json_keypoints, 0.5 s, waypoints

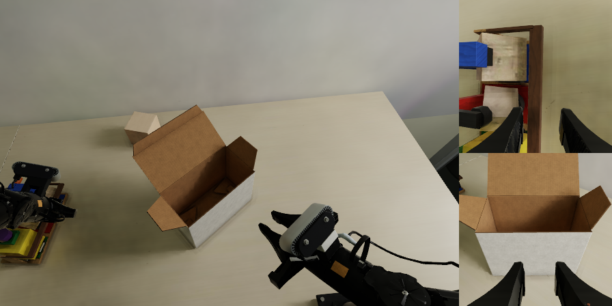R 166 -127 248, 70 55 -46, 61 -79 -1, 29. L 305 393 108, 39 27 -88, -11 -93 -34, 31. Camera 4 -34 723, 57 -5 -82, -9 -100 0
{"right": {"points": [82.1, -193.0, 303.0, 151.1, -107.7, 248.6, 181.0, -146.3, 248.1]}, "left": {"points": [258.3, 359.8, 213.9, 302.1, 368.6, 99.6, 307.8, 416.5, 117.0]}}

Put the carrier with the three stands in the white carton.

{"right": {"points": [82.1, -192.5, 303.6, 150.9, -107.3, 248.6, 181.2, -146.7, 248.0]}, "left": {"points": [273.5, 375.1, 178.3, 317.0, 383.9, 63.9, 322.9, 432.4, 81.7]}}
